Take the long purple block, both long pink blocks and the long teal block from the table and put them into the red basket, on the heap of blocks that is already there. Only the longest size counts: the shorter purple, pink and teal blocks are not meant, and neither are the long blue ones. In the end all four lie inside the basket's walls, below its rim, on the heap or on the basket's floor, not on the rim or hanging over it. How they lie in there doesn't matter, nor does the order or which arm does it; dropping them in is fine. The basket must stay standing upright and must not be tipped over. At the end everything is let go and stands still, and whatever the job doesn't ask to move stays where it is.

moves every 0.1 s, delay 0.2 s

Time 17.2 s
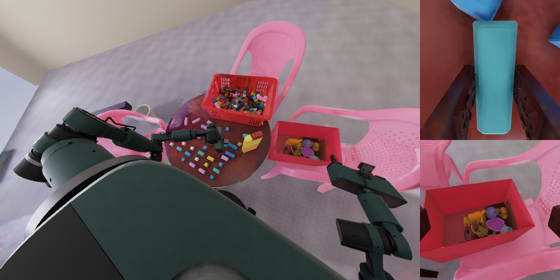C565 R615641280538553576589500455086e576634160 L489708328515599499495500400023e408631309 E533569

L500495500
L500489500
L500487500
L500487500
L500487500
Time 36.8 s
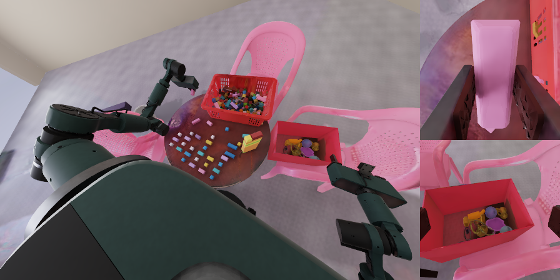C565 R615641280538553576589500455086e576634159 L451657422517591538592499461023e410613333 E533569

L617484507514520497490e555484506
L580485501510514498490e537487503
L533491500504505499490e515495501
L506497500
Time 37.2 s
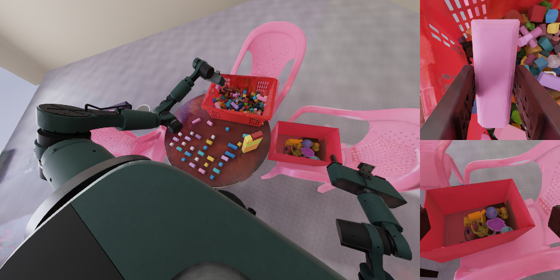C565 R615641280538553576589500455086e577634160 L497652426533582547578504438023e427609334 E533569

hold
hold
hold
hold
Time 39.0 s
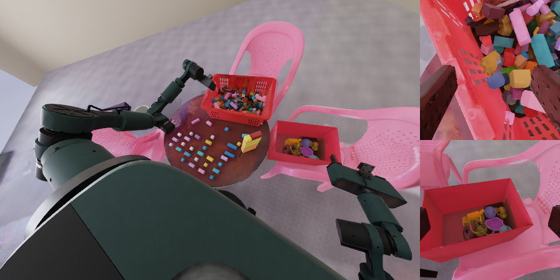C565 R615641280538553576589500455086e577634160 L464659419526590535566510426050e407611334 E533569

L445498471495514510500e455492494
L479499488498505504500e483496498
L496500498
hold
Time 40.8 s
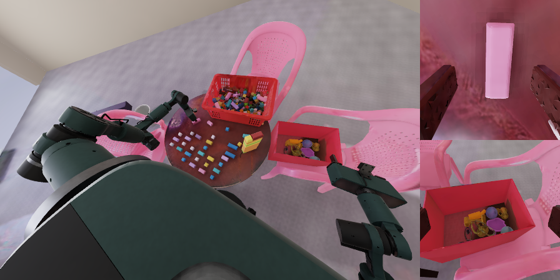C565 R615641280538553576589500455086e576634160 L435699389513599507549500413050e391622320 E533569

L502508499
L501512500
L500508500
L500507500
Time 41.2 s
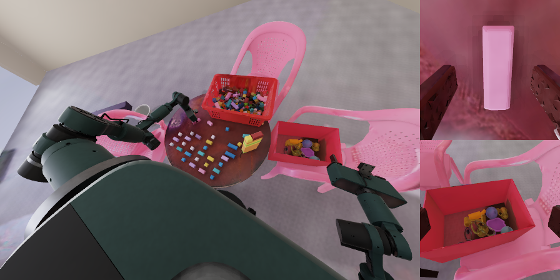C565 R615641280538553576589500455086e576634160 L436704389514599506547499412050e392622320 E533569

L500509500
L501506500
L501505500500500500486
L501506500500500500486
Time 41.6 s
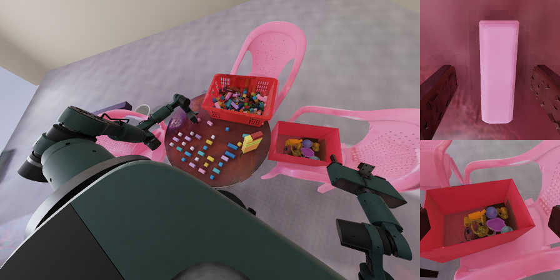C565 R615641280538553576589500455086e576634160 L436707388514599506547499412050e393622320 E533569

L501503500500500500471
L500500500500500500475
L500500500500500500489
L500501500500500500491
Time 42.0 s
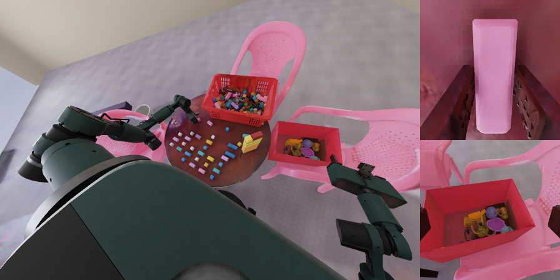C565 R615641280538553576589500455086e576634160 L436708388514599506547499412023e393622320 E533569

L500501500500500500491
L501500500500500500491
L501495500
L500489500
L499487500
L500487500
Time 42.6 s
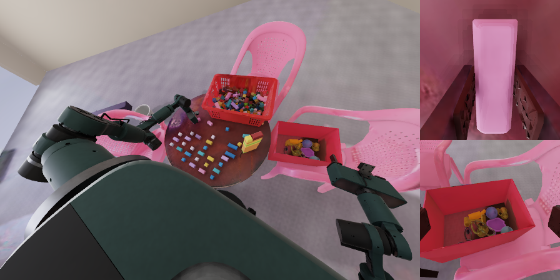C565 R615641280538553576589500455086e576634160 L437706389514599506546499411023e393622320 E533569

L500488500
L500488500
L500493500
hold
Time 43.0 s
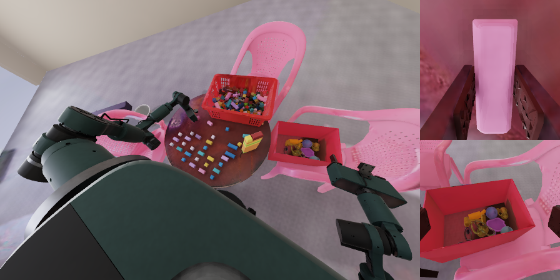C565 R615641280538553576589500455086e576634160 L437700389514599506546499411023e392622320 E533569

hold
hold
L505486507501499498490e499497504
L515447524503497492490e498489515
L524405538504497485490e496479526
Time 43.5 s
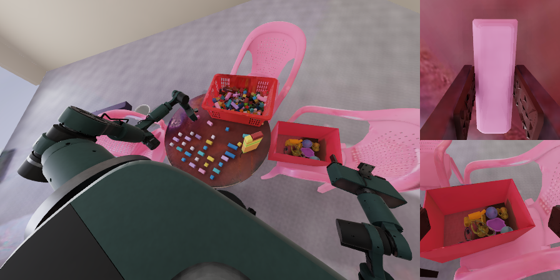C565 R615641280538553576589500455086e576634160 L437698389514599506547499412022e391620322 E533569

L526383537506499482490e495473531
L520387527507501484490e494474527
L511426513505502491490e497482518
L504471504502501497490e500492508
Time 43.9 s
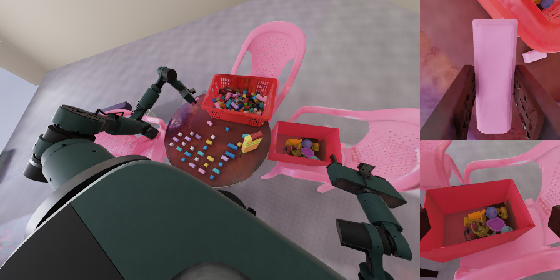C565 R615641280538553576589500455086e576634160 L448653403538591515548494412022e389613330 E533569

L501495501
hold
hold
hold
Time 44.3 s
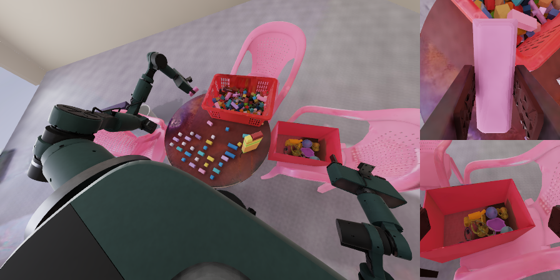C565 R615641280538553576589500455086e576634160 L448645405540590516547495412023e389610333 E533569

L509505501500501499490e505502500
L534515504501503496490e520507499
L564525505503506493490e538512498
L590530501506509492490e553513496
L610528493508512491490e562510494
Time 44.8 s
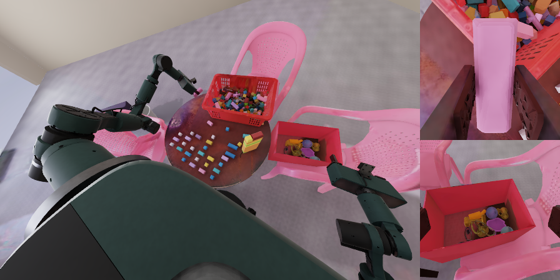C565 R615641280538553576589500455086e576634160 L462652406545588516543494410023e398612333 E533569

L615520486509513492490e565504493
L608509481510513493490e560499492
L589501479509512494490e549496492
L554497485506508497490e529496495
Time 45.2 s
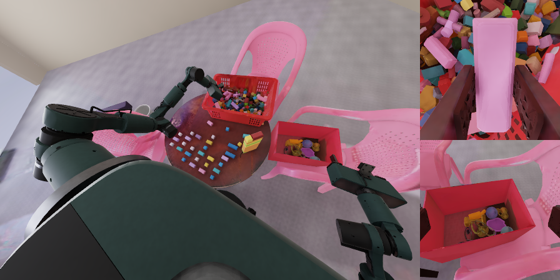C565 R615641280538553576589500455086e576634159 L509661401558579517525502403023e421615330 E533569

L522498493503503499490e511499498
L504499500
hold
hold
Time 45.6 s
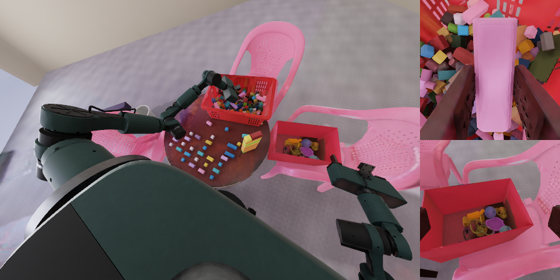C565 R615641280538553576589500455086e576634159 L523660396562577517518507402022e431614329 E533569

hold
hold
L499499500500500500540
L499497500500500500540
L500498500500500500540
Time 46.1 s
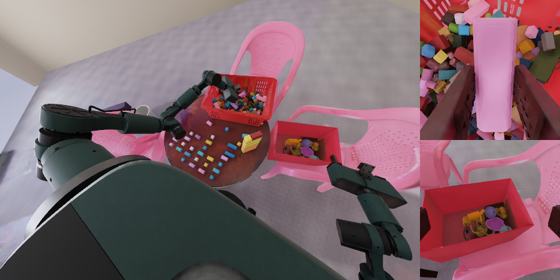C565 R615641280538553576589500455086e576634160 L523660397562577517518507402035e431614329 E533569

L500500500500500500532
L499500500500500500515
hold
hold
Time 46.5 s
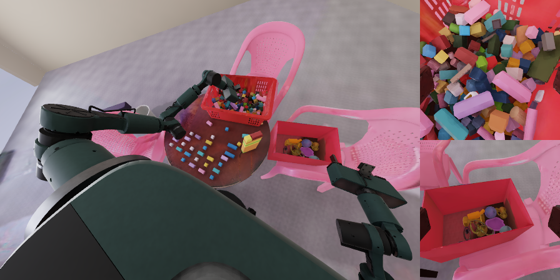C565 R615641280538553576589500455086e576634160 L523660397562576517518507402085e431614329 E533569

hold
hold
hold
L495491495498501500500e496500502
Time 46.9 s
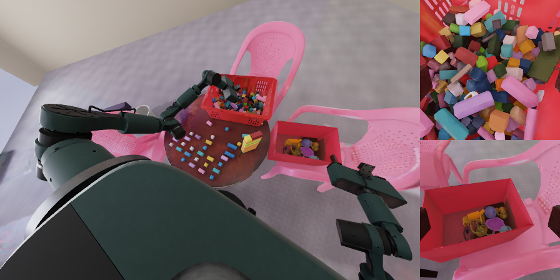C565 R615641280538553576589500455086e576634160 L523660397562576517518507402085e430614329 E533569

L484471483494505500500e486500505
L475458472493509500500e479500507
L478466475496508500500e482501505
L490486489499503500500e492501502
L497499498
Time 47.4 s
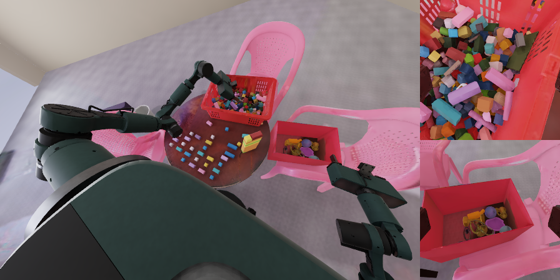C565 R615641280538553576589500455086e576634160 L516645388563577506508501400085e425613331 E533569

hold
hold
hold
hold
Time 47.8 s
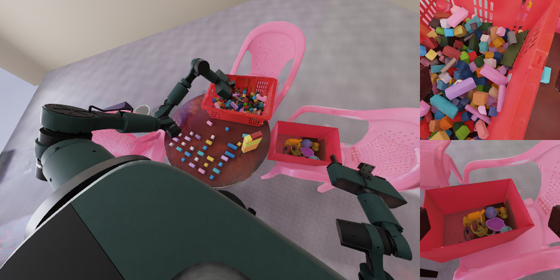C565 R615641280538553576589500455086e576634160 L515645387563577505507500400085e424614331 E533569

hold
hold
hold
hold
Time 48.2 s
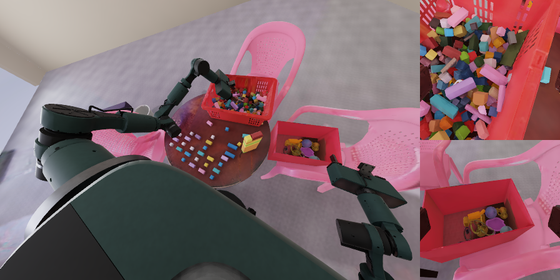C565 R615641280538553576589500455086e576634160 L515645387563577505508500400085e424614331 E533569

hold
hold
hold
hold
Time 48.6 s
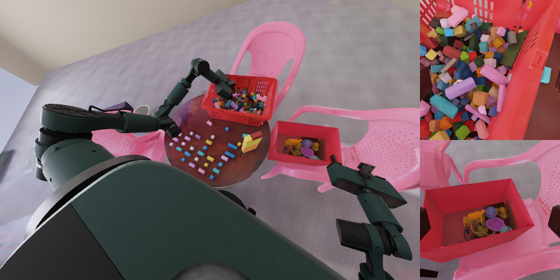C565 R615641280538553576589500455086e576634160 L515645387563577505508500400085e424614331 E533569

hold
hold
hold
hold
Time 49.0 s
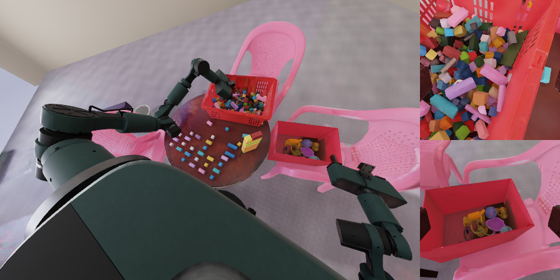C565 R615641280538553576589500455086e576634160 L515645387563577505508500400085e424614331 E533569

done
